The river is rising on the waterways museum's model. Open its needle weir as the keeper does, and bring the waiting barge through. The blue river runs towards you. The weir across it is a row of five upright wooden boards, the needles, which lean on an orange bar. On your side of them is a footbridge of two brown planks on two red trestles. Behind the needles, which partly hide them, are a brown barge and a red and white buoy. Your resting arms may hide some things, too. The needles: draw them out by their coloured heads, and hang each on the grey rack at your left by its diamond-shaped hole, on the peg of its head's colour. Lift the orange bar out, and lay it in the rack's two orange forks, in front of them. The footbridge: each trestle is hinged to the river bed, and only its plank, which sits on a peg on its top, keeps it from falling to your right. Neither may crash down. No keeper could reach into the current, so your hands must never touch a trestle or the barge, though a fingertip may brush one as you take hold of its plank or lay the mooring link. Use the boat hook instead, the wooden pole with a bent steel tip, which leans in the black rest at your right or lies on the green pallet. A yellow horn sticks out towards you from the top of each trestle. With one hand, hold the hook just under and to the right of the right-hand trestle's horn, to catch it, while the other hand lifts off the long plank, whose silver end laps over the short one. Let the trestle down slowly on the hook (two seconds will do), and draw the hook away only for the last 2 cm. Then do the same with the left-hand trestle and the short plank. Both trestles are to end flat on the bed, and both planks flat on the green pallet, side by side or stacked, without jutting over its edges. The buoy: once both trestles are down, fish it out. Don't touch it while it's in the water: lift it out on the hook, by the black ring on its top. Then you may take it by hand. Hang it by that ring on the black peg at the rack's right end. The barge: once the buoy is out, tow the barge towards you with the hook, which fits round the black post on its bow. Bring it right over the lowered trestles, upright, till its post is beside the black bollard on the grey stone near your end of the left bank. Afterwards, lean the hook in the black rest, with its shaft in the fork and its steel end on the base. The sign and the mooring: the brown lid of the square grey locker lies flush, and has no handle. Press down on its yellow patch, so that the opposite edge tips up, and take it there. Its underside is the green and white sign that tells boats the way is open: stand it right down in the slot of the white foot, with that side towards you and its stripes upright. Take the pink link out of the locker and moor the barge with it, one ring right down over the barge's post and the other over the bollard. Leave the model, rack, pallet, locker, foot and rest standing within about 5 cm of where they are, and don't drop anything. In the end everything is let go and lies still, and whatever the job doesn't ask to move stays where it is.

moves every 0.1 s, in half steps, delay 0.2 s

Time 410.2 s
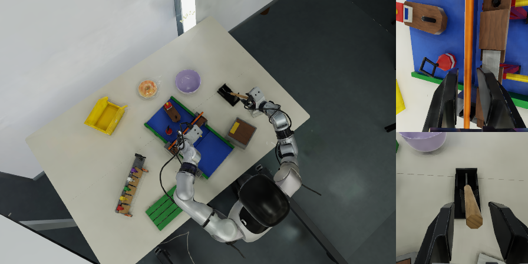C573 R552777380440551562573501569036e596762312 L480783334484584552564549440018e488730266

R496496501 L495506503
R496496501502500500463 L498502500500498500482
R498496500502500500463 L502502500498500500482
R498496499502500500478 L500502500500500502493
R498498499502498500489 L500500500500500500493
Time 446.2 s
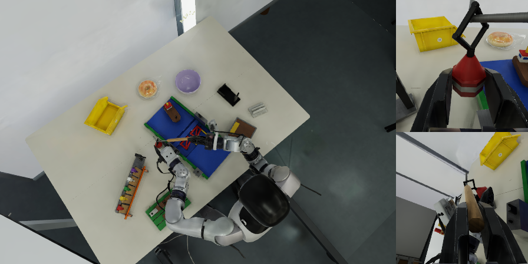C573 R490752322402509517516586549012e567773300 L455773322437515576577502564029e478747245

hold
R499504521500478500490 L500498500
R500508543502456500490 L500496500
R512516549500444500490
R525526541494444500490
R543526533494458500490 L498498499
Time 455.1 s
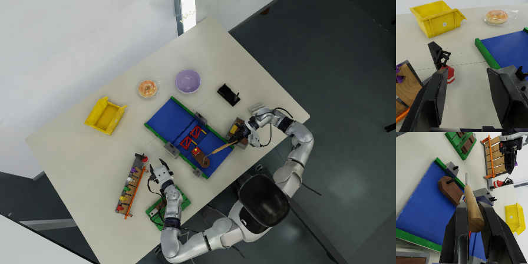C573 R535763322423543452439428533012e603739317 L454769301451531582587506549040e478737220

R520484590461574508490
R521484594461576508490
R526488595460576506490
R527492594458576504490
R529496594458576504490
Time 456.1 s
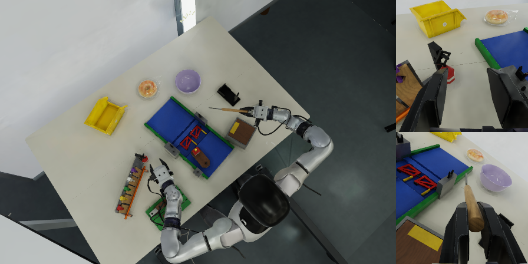C573 R547761359412534534526475593012e612726310 L454769301451531582587506549040e478737220

R538504585459572500490
R537508582460568497490
R525530560467546490490
R516548539475524482490
R514538521488510484490
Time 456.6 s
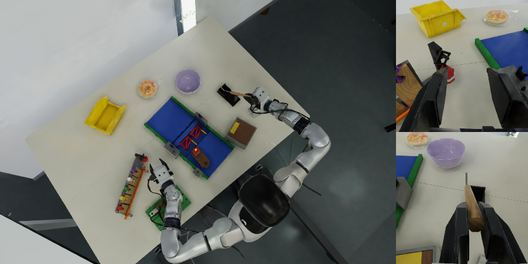C573 R552762376435548559568501573012e610727312 L454769301451531582587506549040e478737220

R516518515497506488490
R515500511502504493490
R508496508503502495490
R504492507
R504492507
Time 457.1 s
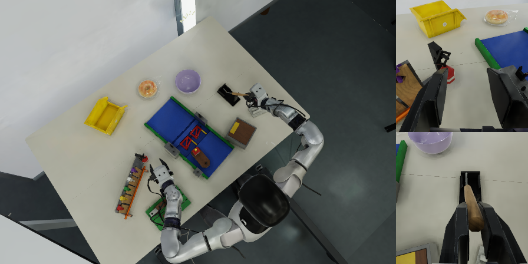C573 R553768377441556558571503570012e607731315 L454769301451531582587506549040e478737220

R503494505
R501494506
R501494504
hold
hold
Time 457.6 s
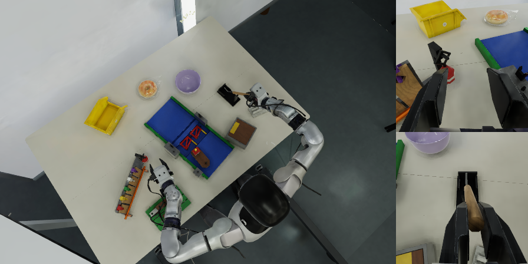C573 R554767379442556559571501570012e607731315 L454769301451531582587506549040e478737220

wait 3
R500514500502502500490
R500528502
R497534505
R496534507
R498532509
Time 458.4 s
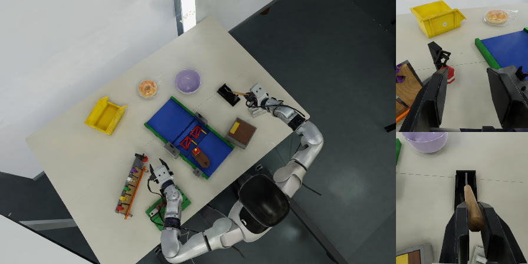C573 R553770379442555559572500570012e607733316 L454769301451531582587506549040e478737220

R498530509
R499522504
R502514501
R502506500500500500523
R500506500500500498523
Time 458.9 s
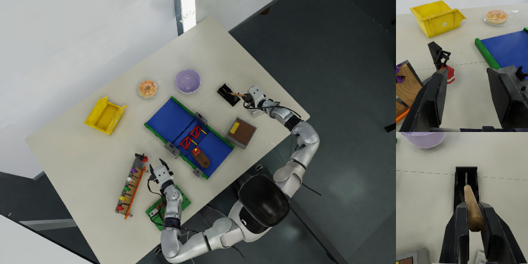C573 R552775380442555560572500569012e605736317 L454769301451531582587506549040e478737220

R500506498498500499517
R501508498
R501506498
hold
hold
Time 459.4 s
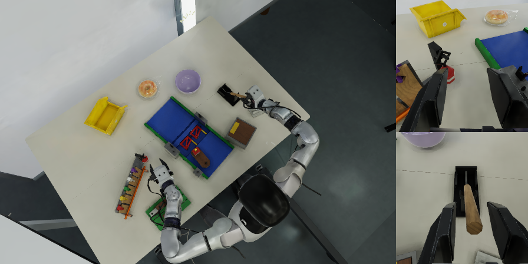C573 R553775380443556560572500569033e606735316 L454769301451531582587506549040e478737220

R518484481 L535504518496510501488
R534466463 L573508536493520504488
R534452446509492496500 L612510555489532505481
R520448441517484494500 L628512559487538507487
R504468439532468480500 L637514561485540508486
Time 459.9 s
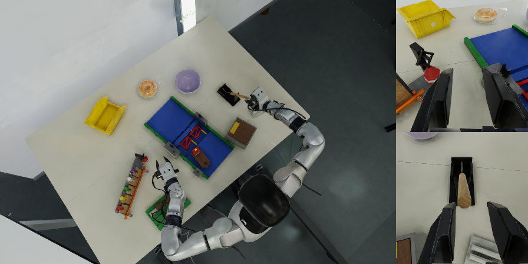C573 R561772374445558560571494570033e610728312 L467770308463533587593508537020e477739226

R488488441544454469500 L636518559483540508492
R483502440554446460500 L634518559483538508488
R491508440555446455500 L632520558483538508492
R493510440554446454500 L630522558482536509500
R495514439554446452500 L626522558482536509500
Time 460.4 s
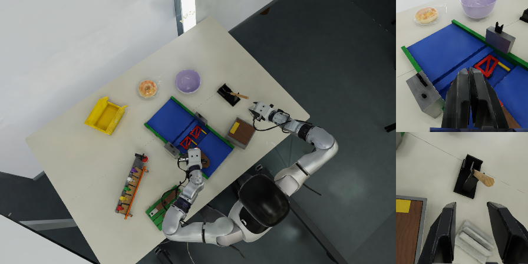C573 R561770362440554560542458580033e612717306 L496772322488539591599514507000e478744242

R497516439553446450500 L624522558482536509500e549512599
R499516438553446450500 L622522558483536508500e560506594
R501518438553446450500 L622516560485536508500
R504520439555448449500 L617510564488534509500
R507526438550452453500 L595524553488528509500
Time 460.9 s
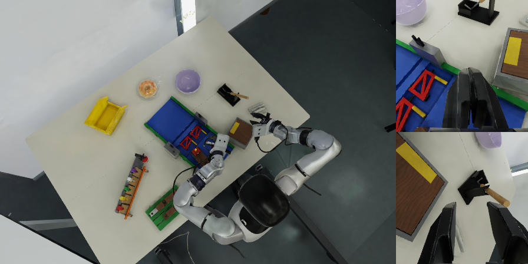C573 R559772349436552556489421561033e609711305 L527775336513549586595518475000e489746264

R509528436545458458500 L573532544490522509500
R515534436528474472500 L535546526493512506500
R518538438513488486500e518528506 L510554514499504504500
R515528461503498495500e517524504 L500536506
R514518480 L501514504
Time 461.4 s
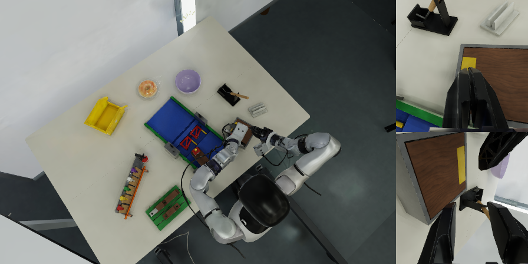C573 R560778336434553553456415529033e608710305 L543784344525556579590518460000e501745275

R515512492 L505498503
R511510493 L506496500
R509508494 L506496500
R509508494 L506496500
R507506494 L504496501
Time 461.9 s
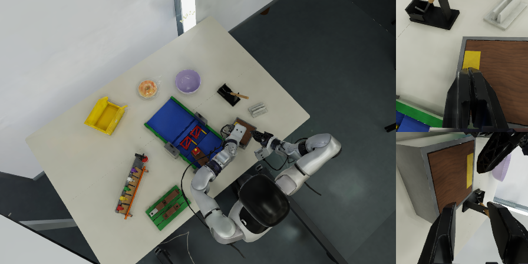C573 R561779335434553553455415529033e610712305 L542786345524556580590518460000e502747275

R505504497 L504498499
R504502499 L502498500
hold
hold
hold
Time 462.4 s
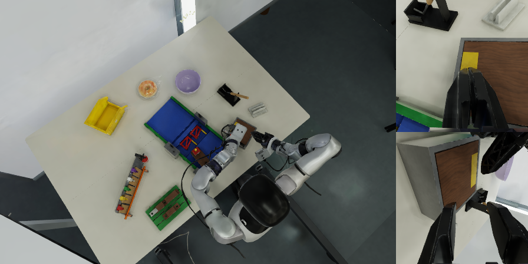C573 R562780334435554553455416530033e610712305 L543786345525555580589519459000e502748275

hold
L500514500
L500528500
L496532501
L496526501
L495520503
L493520504
L496516501
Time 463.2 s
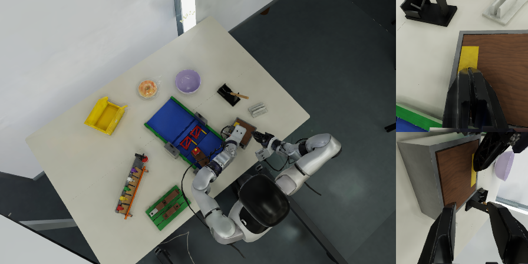C573 R562780334435554553455416530033e610712305 L543790345524555580589520459000e503749275

L498510499
L500506498
L500506498
L500506498
L500506498
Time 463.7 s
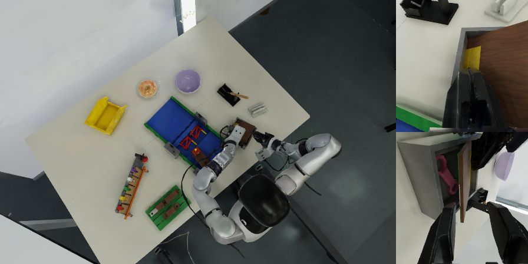C573 R562780334435554553455416530033e610712305 L542791345524555580589520459000e503750275

L500506498
L500504498
hold
hold
hold
R490500502496498493500
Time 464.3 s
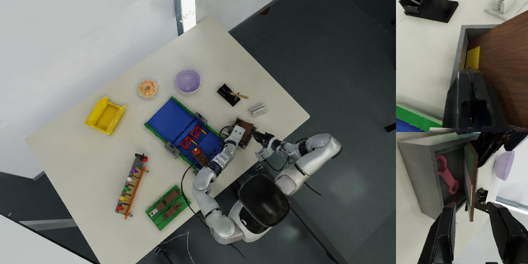C573 R562780334435554553455416530033e610712305 L542792345524555580589519460000e503750275

R483498506493494487500
R485496506493496489500
R492498502
R490508509
R480514517
R477516522
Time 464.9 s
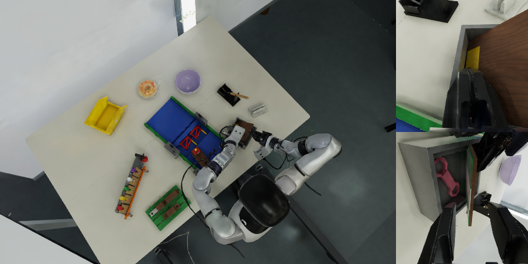C573 R560781334437560549449420532033e610713305 L542792345524555580589519460000e503750275

R477514524
R479514522
R479512522
R483504516
R490496511
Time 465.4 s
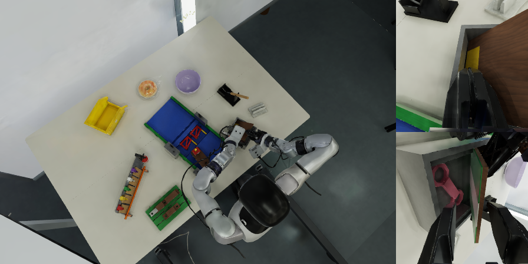C573 R556786338438561549449421534033e613721307 L542792345524555580589519460000e503750275

R493492506504498501466
R493492504503498503466
R493492504503498503481
hold
hold
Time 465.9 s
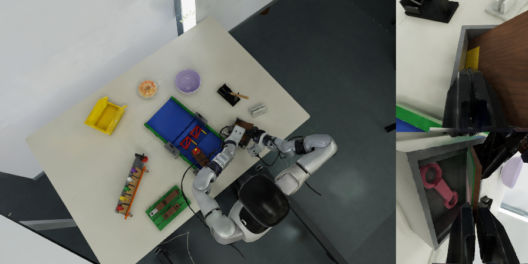C573 R555785339437559550449419531005e614723308 L542792345524555580589520460000e503750275

hold
R504494499 L496476499
R509488496500502498496 L493450496
R505466495490500486496 L489416472
R498446499484500475495 L483398449
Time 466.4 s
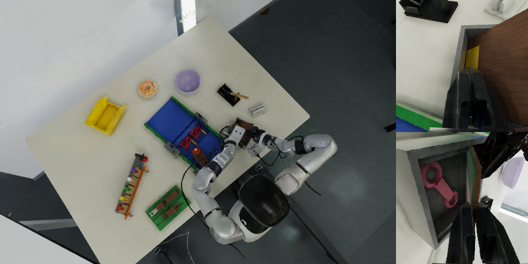C573 R556784339438562549447421532005e612719306 L541787344524555580589521459000e499748272

R493432512478504468495 L459408428501496487500
R489432523474508469496 L437422419503496479500
R494442567470522472495 L412436421504492474500
R498446610470534472496e509662576 L411444423505494472500
R511448621475540475495e481658583 L406448427507494469500e443498370
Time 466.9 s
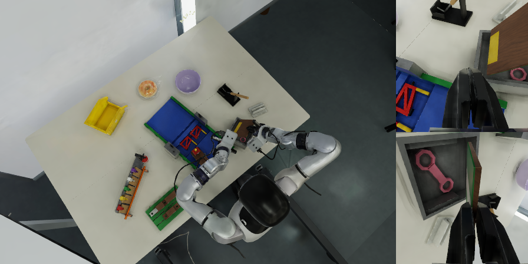C573 R556774342458583537432444547005e608714306 L526772331523553581593514465000e486742260

R543460617481546464496 L402446429509494469500e460494364
R596506589467554450496 L404444435510494473500
R595520569462552456496 L407442443511494477500
R598528554464548462496 L417448448511494477514
R595534544467544465496 L420452452511494477507
